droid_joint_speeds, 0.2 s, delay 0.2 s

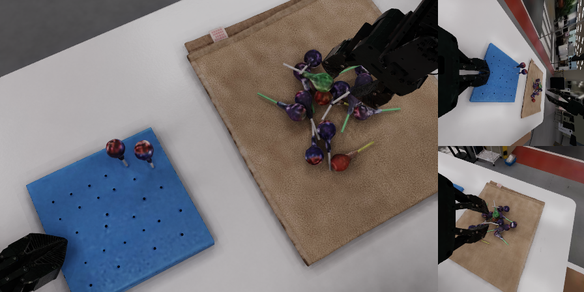R joints -43 -61 56 -109 -151 -17 -67, 496 -293 97, 33 5 -94, -85 -42 -31, 32. L joints -20 41 -29 -87 12 16 -52, 490 145 27, 28 -73 -62, -94 -34 -3, 0. Camera 236 38 745, 36 -19 -91, -46 -89 0

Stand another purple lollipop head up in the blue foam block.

[-0.03, 0.07, -0.14, 0.79, -0.49, 0.52, -0.08, 0.66, 0.03, 0.01, 0.01, -0.06, -0.01, 0.03, 0.05, 1.00]
